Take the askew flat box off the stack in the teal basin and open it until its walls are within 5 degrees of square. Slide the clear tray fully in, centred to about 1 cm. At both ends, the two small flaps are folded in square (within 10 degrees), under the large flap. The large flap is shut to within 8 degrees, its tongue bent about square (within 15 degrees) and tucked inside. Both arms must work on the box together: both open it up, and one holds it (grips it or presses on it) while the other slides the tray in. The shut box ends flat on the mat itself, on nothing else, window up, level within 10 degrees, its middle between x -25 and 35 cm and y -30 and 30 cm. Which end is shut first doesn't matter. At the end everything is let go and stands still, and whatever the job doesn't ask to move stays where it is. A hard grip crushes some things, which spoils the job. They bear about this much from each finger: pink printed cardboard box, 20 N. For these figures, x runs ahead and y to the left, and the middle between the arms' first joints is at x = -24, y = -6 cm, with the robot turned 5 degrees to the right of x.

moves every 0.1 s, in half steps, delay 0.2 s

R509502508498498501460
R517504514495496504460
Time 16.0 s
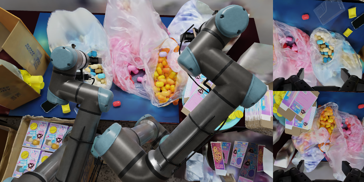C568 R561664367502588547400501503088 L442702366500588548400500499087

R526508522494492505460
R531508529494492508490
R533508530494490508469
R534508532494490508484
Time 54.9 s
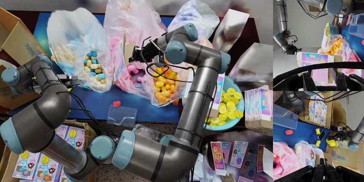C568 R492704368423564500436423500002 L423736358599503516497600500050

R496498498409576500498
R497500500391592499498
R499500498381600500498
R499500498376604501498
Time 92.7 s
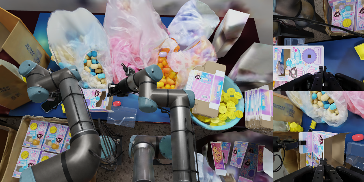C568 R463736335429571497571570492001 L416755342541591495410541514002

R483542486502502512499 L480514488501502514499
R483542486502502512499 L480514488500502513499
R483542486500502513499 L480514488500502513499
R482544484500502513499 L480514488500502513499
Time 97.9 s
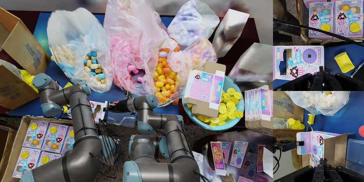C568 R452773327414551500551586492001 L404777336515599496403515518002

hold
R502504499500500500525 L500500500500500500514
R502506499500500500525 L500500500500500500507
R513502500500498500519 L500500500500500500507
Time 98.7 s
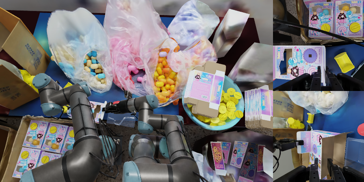C568 R454774326414551499551586492023 L404777336515599496403515518008

R543478501505496496500 L500502500
R544484500509488492500 L500504500
R546488499513480487500 L500504500
R546494499516476484500 L500506500
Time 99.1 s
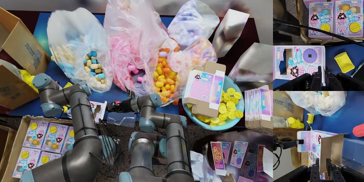C568 R458772326415553499553585494020 L404778336515599496403515518008

R547496497519470482500 L500506500
R549498496520468481500 L500506500
R547500497520468481500 L500504500
R549500496522468479500 L500502500500500500493
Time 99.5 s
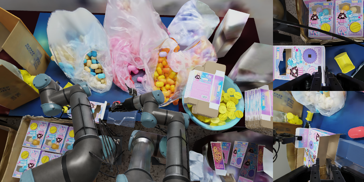C568 R464771325419558493558581506020 L404778336515599496403515518008

R550502498522466479500 L500500500500500500493
R547502497522468482500 L500500500500500500493
R549502496523466481500
R550502498522466479500
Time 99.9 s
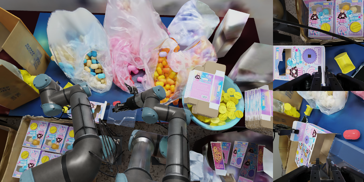C568 R469772325425565488563575521020 L404779336515599496403515518004

R547500497520468481500
R548500499522468479500
R549500496522466479500
R547500497520468481500
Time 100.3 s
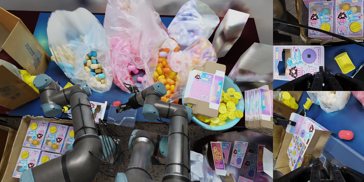C568 R475772324433572484564568536020 L404779336515599496403515518002

R549500496522466479500
R550502498522466479500
R546502499520468481500
R547504497522466479500
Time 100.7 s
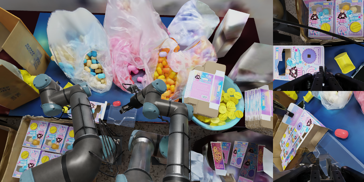C568 R481773323441579482564559550020 L404779336515599496403515518002

R547506497523464478500
R543506498523468481500
R543508498523466481500
R544512497525464480500
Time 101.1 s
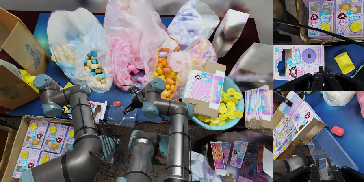C568 R486773323451585482560549563020 L404779336515599496403515518002

R537510498520468481500
R539516497522466479500
R539520497523466478500
R533518496520470481500
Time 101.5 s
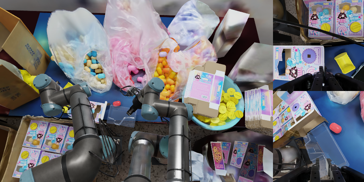C568 R491775322460590484554538575020 L404779335515599496403515518002

R533522496522468479500
R533524496523466478500
R530522496520470481500
R530526496522466479500
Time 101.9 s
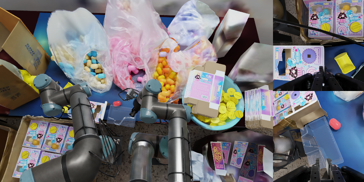C568 R495777322470594487546526585020 L404779335515599496403515518002

R530528496522464479500
R527526496519468482500
R527528496520468481500
R530530496522466479500
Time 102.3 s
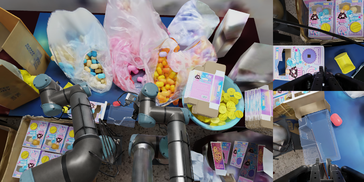C568 R498781321479598492535515592020 L404779335515599496403515518002

R526526497520470481500
R522532498517476486500
R516536500512482490500
R512540498509488492500
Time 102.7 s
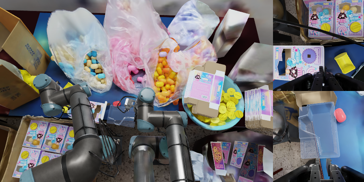C568 R501784320488599498523505597020 L404779336515599496403515518002

R510544500508490494500
R507538499505492496500
R506540501503496497500
R503540500
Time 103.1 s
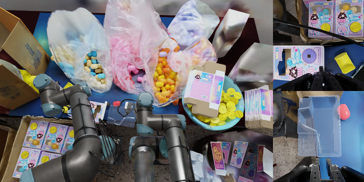C568 R503789320491600501518501598020 L404779336515599496403515518002

R503544500
R501546502
R501548502
R501540502
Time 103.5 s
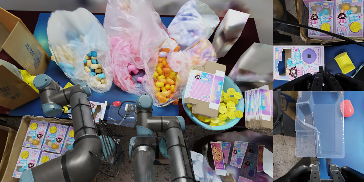C568 R503794320491600502518500598020 L404779336515599496403515518002

R490530503501500504500
R477518503502500509500
R464510506503500513500
R457504507503500516500
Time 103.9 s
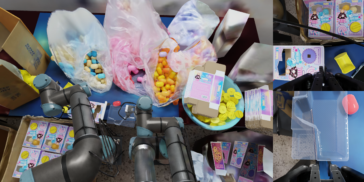C568 R502799320490600502518500598020 L404779336515599496403515518002

R454500510503500516500
R454500510504500517500
R451498509504500517500
R451498509504500517500
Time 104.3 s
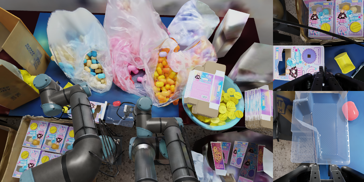C568 R497799321484599503518500598020 L404779336515599496403515518002

R449498511502500519500
R451498509504500517500
R451500509502500519500
R451500509504500517500
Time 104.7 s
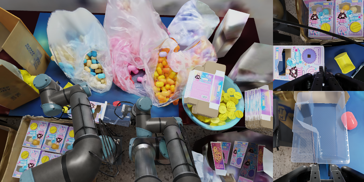C568 R491799322477597504518500598020 L404779336515599496403515518002

R451500509504500517500
R451498509504500517500
R451498509504500517500
R451498509504500517500
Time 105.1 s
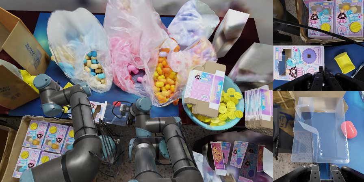C568 R485799323470595506518500598020 L404779336515599496403515518002

R451498509503500516500
R451498509503500516500
R449498511503500516500
R451498509503500516500
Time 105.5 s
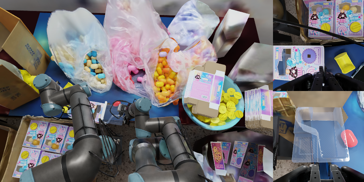C568 R480799324463593507518500598020 L404779336515599496403515518002

R451498509503500516500
R451498509503500516500
R451498509503500516500
R451498509503500516500
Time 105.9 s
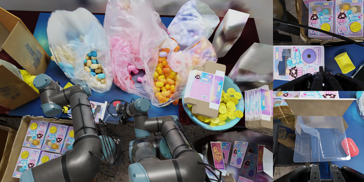C568 R474799325457590508518500598020 L404779336515599496403515518002

R452498511503500513500
R452500511503500513500
R451500509503500513500
R451498512503500513500
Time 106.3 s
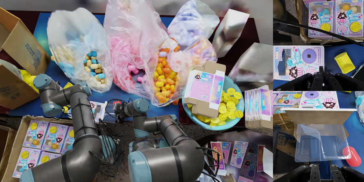C568 R468799326452587509518500598020 L404779336515599496403515518002

R451496512503500513500
R455496511503500513500
R456496510503500513500
R459498510502500512500
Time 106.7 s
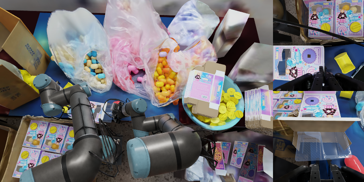C568 R462799327447584509518500598020 L404779336515599496403515518002

R462498511503500510500
R466498510502500509500
R469498510502500509500
R472498510501500507500
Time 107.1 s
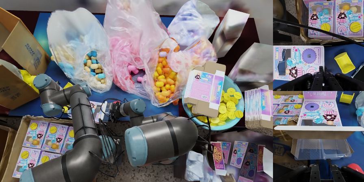C568 R457799328443582510518500598020 L404779336515599496403515518002

R475498508502500506500
R481498508
R482498507
R484496506501500504500
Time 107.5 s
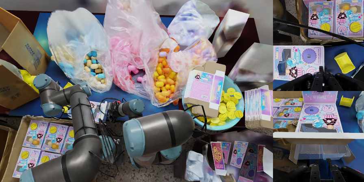C568 R454799328441580510518500598020 L404779336515599496403515518002

R484496506
R485496507
R485498507501500504500
R487498506
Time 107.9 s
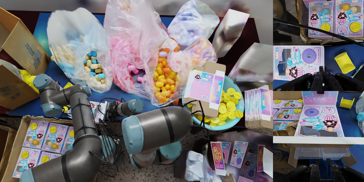C568 R452799329440579510518500598020 L404779336515599496403515518002

R487498506
R489498506503500503500
R489498506
R489498506
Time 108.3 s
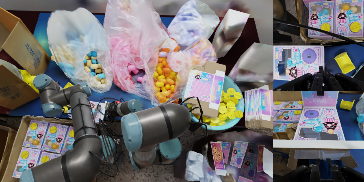C568 R451799329439579510518501598020 L404779336515599496403515518002

R491498505503500503500
R491498505
R491498505
R491498505
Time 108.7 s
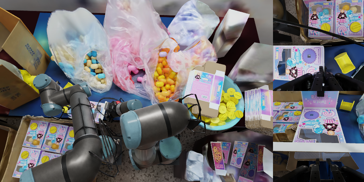C568 R450799329438578511518500598020 L404779336515599496403515518002

R491498505500500503500
R489498506
R489498506
R492498506
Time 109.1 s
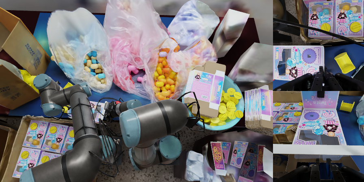C568 R449799329438577511518500598020 L404779336515599496403515518002

R494498505
R497498505
R498498504
R498498504
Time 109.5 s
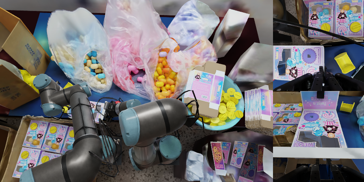C568 R448799330437577511517501598020 L404779336515599496403515518002

hold
hold
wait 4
R511498494500500497540
R522494489499500496540
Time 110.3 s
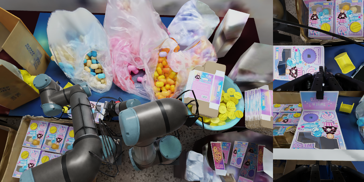C568 R448799330437577511518500598020 L404779336515599496403515518002

R533492483499500493540
R539492481500500490540
R543490480498502488540
R543490480497502487540
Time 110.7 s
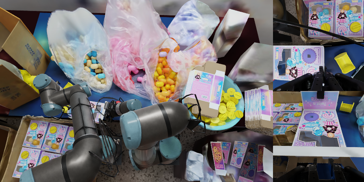C568 R450798329439578511517500598046 L404779336515599496403515518002

R546490480497502487528
R545490479497502487528
R532494473498500491521
R520496465499500493508
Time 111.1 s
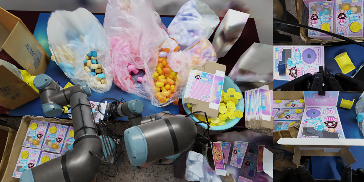C568 R455797327443581510518500598079 L404779336515599496403515518002

R508498462
R501500457
R496500454
R494502455
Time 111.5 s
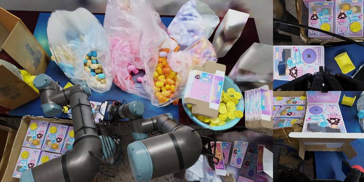C568 R457796323445583510518500598087 L404779336515599496403515518002

R485506469
R476512481
R475512492
R470516499
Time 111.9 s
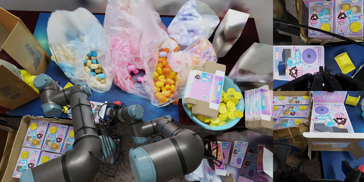C568 R456796318445583510518500598087 L404779336515599496403515518002

R465516505
R468516505
R477512516
R489508527
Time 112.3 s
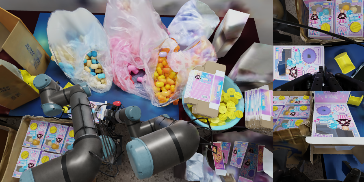C568 R452798318445583510518500598087 L404779336515599496403515518002

R498506535
R504504543
R506502539
R505502535500500500476
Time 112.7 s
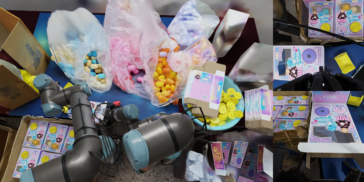C568 R451799321445583510518500598087 L404779336515599496403515518002

R503500532500500500476
R498500523500500500476
R493500516
R488500510500500500486
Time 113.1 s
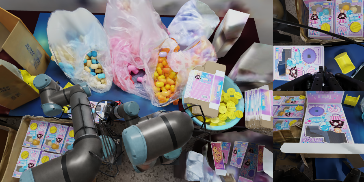C568 R451799326445583510518500598078 L404779336515599496403515518002

R485500507
R498494504500500500524
R513490503500500500524
R527484501500500500524
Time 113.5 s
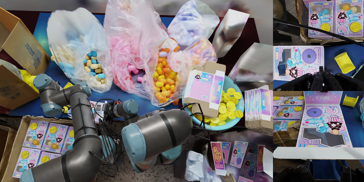C568 R450799327445583510518500598064 L404779336515599496403515518002

R531482500500500500524
R537482498500500500514
R539480497
R542480497
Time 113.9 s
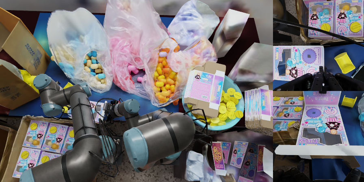C568 R453797327445583510518500598087 L404779336515599496403515518002

R539482497
R530486509
R523492522
R517496533
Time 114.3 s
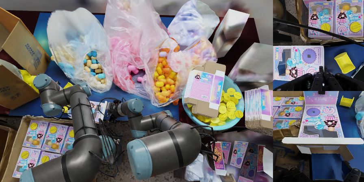C568 R457795327445583510518500598087 L404779336515599496403515518002

R511498532
R509498536
R509500539
R509500542
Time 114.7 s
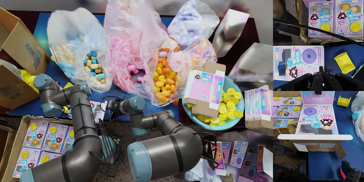C568 R459794330445583510518500598087 L404779336515599496403515518002

R508500535
R494506528
R482512520
R477514513
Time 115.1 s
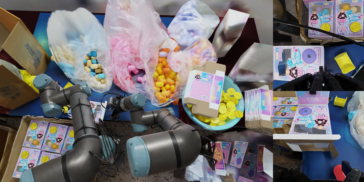C568 R460794335445583510518500598087 L404779336515599496403515518002

R469518510
R466520510
R469518507
R475516495
